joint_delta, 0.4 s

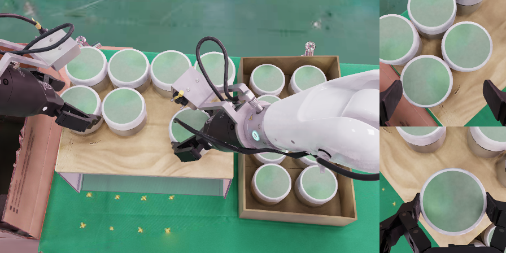R joints 111 -71 -80 77 -99 -68 96, 532 37 250, 33 40 -86, 78 -63 0, 84. L joints -121 50 86 -54 78 75 -60, 563 242 284, 33 -30 -89, -66 -75 0, 96. Camera 235 28 969, 39 1 -92, 4 -100 0

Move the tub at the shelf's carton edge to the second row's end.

R481472497475488521486486 L491480501421505492449500
